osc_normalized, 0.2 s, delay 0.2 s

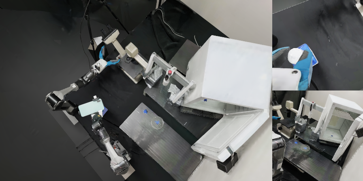R 120 393 29, 28 51 -81, 88 -47 0, 38. Camera 198 68 1409, 15 15 -98, 71 -71 0

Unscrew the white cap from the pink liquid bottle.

[0.001, -0.003, 0.001, 0.003, 0.008, 0.233, 0.61]
